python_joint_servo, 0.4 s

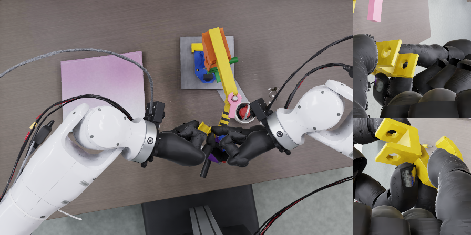R joints -9 -31 5 -110 -120 -15 -67, 357 -28 350, 40 46 -79, 71 -70 -6, 7, tips 18 -133 189, 17 -155 186, -2 -123 118, 10 -123 107, 23 -120 99. L joints 12 -42 -13 -103 120 -26 68, 370 -10 373, 41 -52 -75, -69 -72 12, 24, tips -21 123 196, -19 156 194, -27 122 117, -12 121 111, 6 120 104. Camera 347 50 1167, 8 -1 -100, -16 -99 0
right.servo_j([-0.162, -0.547, 0.086, -1.911, -2.098, -0.266, -1.167])
right.gripper.move(0.007)
right.move_thumb(0.018, -0.133, 0.189)
right.move_index(0.017, -0.155, 0.186)
right.move_middle(-0.002, -0.123, 0.118)
right.move_ring(0.010, -0.123, 0.107)
right.move_little(0.023, -0.120, 0.099)
left.servo_j([0.212, -0.734, -0.235, -1.796, 2.090, -0.457, 1.191])
left.gripper.move(0.024)
left.move_thumb(-0.021, 0.123, 0.196)
left.move_index(-0.019, 0.156, 0.194)
left.move_middle(-0.027, 0.122, 0.117)
left.move_ring(-0.012, 0.121, 0.111)
left.move_little(0.006, 0.120, 0.104)

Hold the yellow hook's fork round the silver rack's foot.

right.servo_j([-0.163, -0.548, 0.085, -1.911, -2.099, -0.267, -1.167])
right.gripper.move(0.000)
right.move_little(0.024, -0.120, 0.099)
left.servo_j([0.212, -0.735, -0.234, -1.793, 2.091, -0.456, 1.194])
left.gripper.move(0.037)
left.move_thumb(-0.023, 0.120, 0.197)
left.move_index(-0.021, 0.158, 0.195)
left.move_middle(-0.027, 0.122, 0.116)
